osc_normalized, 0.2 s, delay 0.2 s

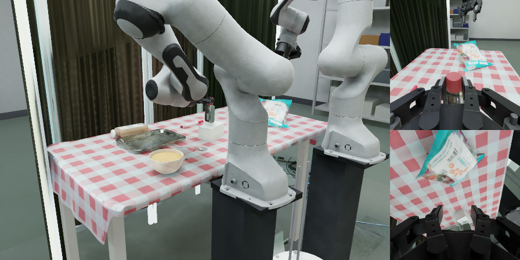R 462 -369 232, -11 56 -82, -96 15 24, 46. L 423 70 166, 25 -93 -27, -97 -26 -1, 25. Camera -651 904 468, 77 -56 -30, -58 -81 0

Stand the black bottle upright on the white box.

[0.000, 0.000, 0.000, 0.000, 0.000, 0.000, -0.09, -0.001, 0.002, -0.016, 0.000, 0.004, -0.003, 1.00]
